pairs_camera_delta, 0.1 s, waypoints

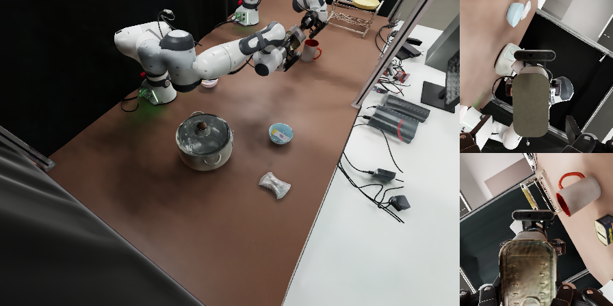R 339 -619 1110, 55 -69 47, -41 26 87, 58. L 388 -683 1151, -55 69 -47, 42 -26 -87, 88. Camera 857, 0 -54 -84

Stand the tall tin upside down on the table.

R: rotation rx=-0.1 ry=-0.2 rz=-0.3 grip=-41 | L: position x=-18 y=+31 z=-16 rotation rx=+0.1 ry=+0.1 rz=-0.1
